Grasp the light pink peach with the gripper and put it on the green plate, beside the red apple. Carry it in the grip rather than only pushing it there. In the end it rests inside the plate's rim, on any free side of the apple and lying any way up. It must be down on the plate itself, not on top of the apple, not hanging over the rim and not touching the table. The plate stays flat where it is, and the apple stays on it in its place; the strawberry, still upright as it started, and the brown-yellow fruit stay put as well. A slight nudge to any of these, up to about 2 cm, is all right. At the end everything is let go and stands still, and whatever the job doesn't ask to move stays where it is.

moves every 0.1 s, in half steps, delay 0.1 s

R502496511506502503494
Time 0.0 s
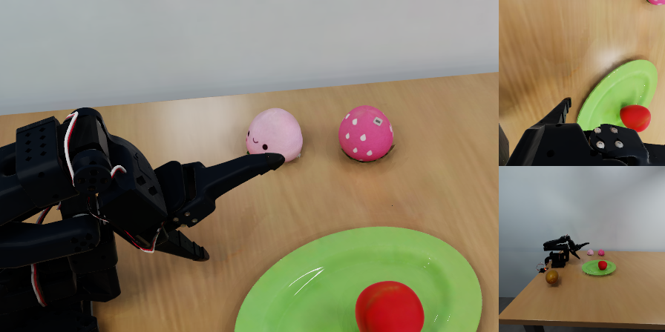C543 R493606334549586514414550493115

R504490521512504502494
R509482550525508511480
R513478574532512516483
R516478588531516520481
R517480595531520522489
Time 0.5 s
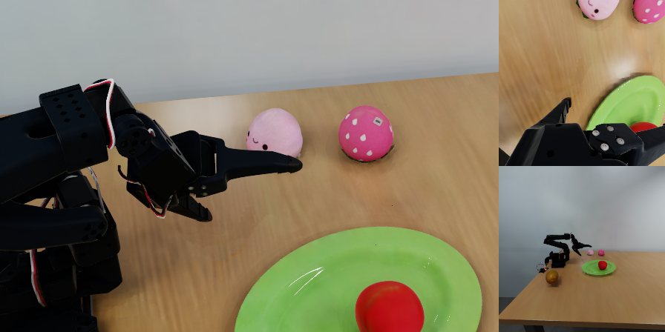C543 R494605346538589525408537509095

R518482603528528525493
R518484605526536527500
R520488605526544527500
R518492601523552529500
R516496582520550526500
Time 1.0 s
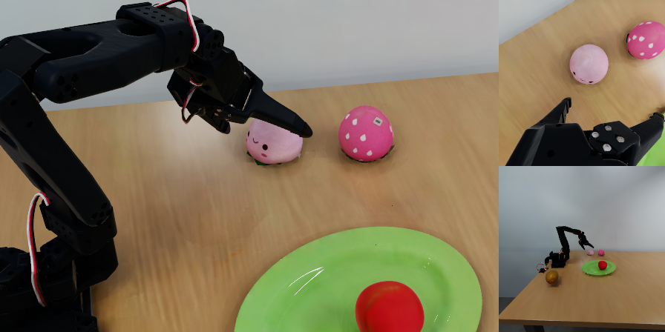C543 R497603372525591534412506548087

R513496565516546523500
R509498540509532516500
R506496525506520509500
R502496511504510503500
R501494504
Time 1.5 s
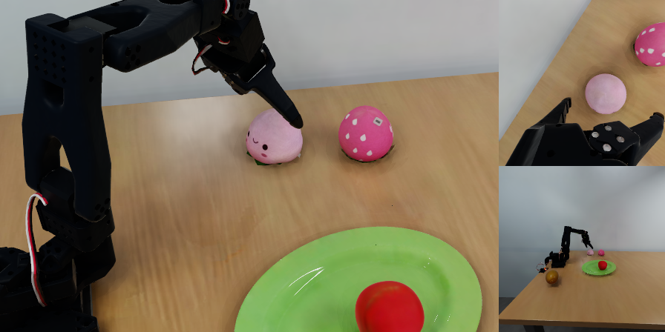C543 R499604384521591535434487574087

R502494502
R502494502
R502494500
R502494500
R502496500
hold
R506512503
R511524504500502500500
R513544504
R513560504500504500500
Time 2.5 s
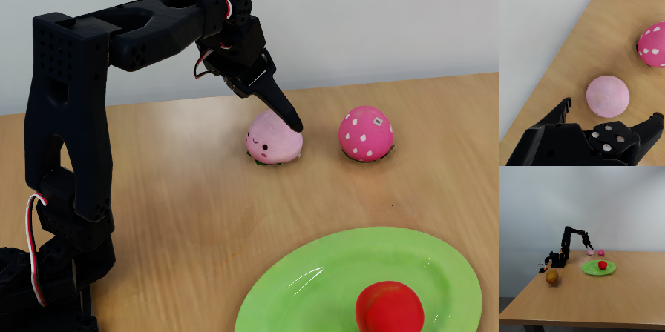C543 R500607386522591536434487573087

R510546502
R507532497
R512512492500506500486
R515506484500508500486
R513502486500506500462
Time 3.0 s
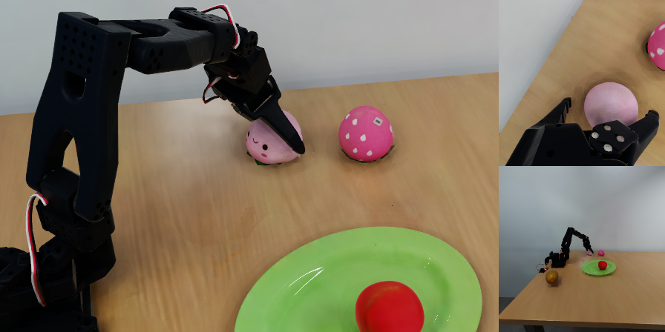C543 R502615386522591535435487575079

R508502489500504500469
R505502495500502500479
R503502496500502500489
R503502496500502500490
R503500496500502500490
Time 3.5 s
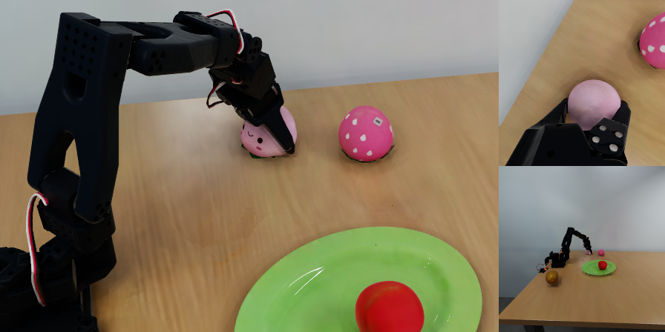C543 R503615385523591535436487576055

R503502496
R503502496
hold
hold
R501486494
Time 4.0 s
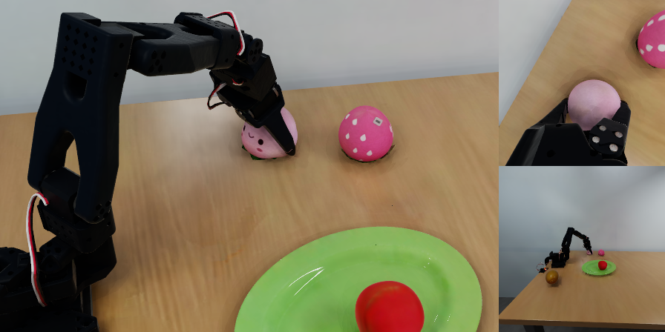C543 R503615385523591534437487576055

R502474490
R506458467500510500490
R508452443500516500490
R507464440500518500490
R503480450500516500490
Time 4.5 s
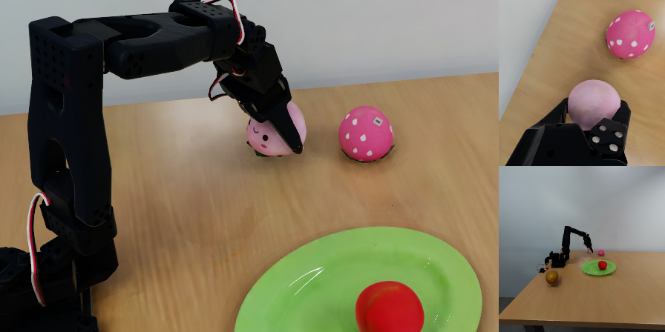C543 R505607376526591533444487582055

R501490472498508500490
R499496492
hold
hold
R500496502
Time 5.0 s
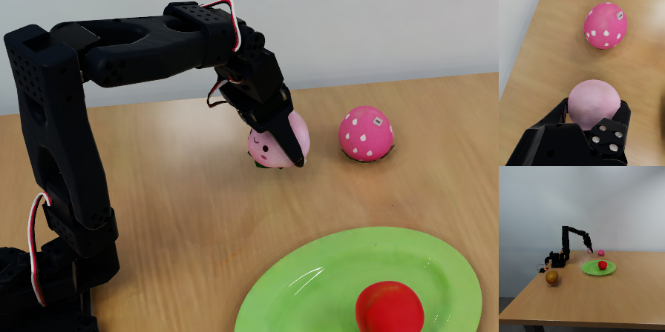C543 R505606371528591531449487585055

R500496502
R500496502
hold
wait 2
R501494482500506500490
R504488464500514500490
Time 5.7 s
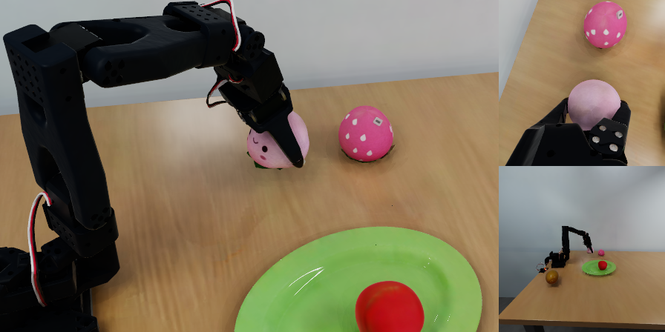C543 R505605371528591531449487585055

R511486429500530500490
R514486401500542500490
R514492391500550500490
R512502388498554502490
R510512388498558502490
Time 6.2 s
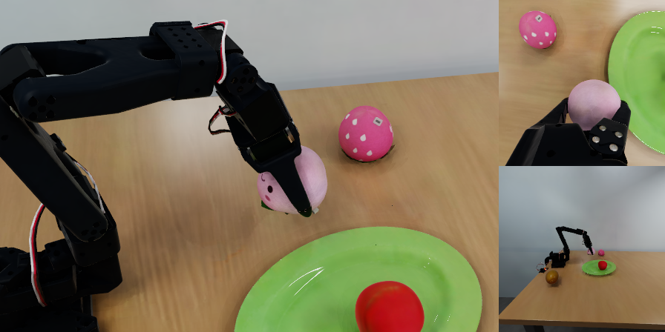C543 R509601346539590518485487598055

R512518390500560502490
R509530406500552502490
R512536421498544498490
R505540450500528500490
R501540472500516502490
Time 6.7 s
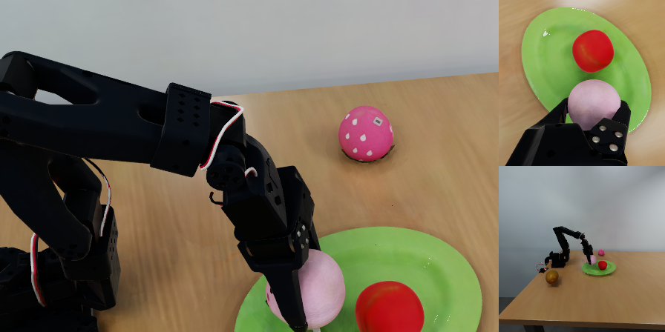C543 R512607325543590501525487596055

R500530488500506502490
R499518496
R500508498
R500506498
R500504498
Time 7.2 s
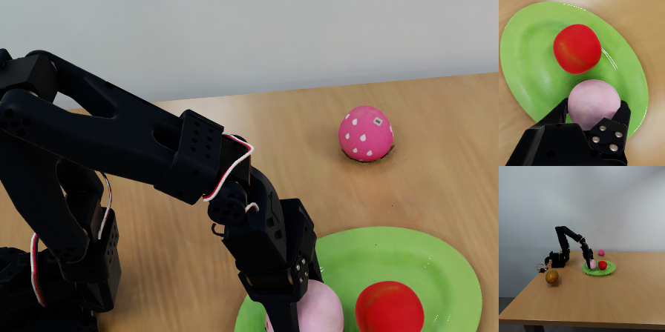C543 R512612322543590499529488595055

hold
hold
R500502500500500500518
R500502502500500500518
R501498504500498500514
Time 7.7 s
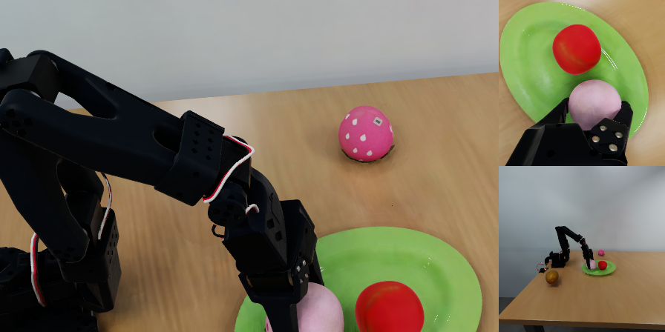C543 R512612322543590499529488595068

R501494506
R497482508500496500500
R494470509500494502500
R488450512500494500500
R483432513500494498500
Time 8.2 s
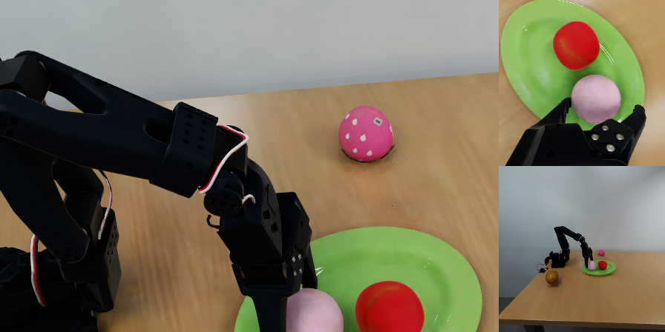C543 R510609323540592499529488595071

R474428511500494498500
R468428508500494498500
R474448508
R482466507
R489484504
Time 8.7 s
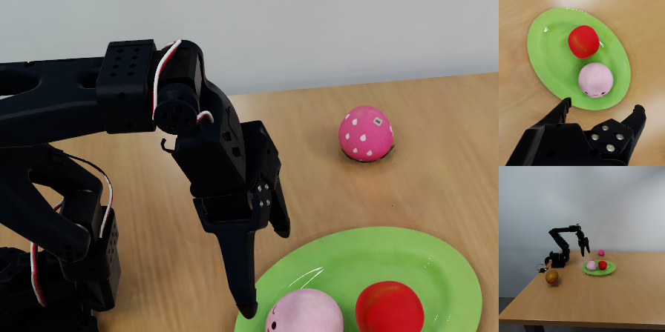C543 R503593324540592500526488596071

R497492504
R499498504
R499498504
R499498504
R497498504
R500496502
R500498502
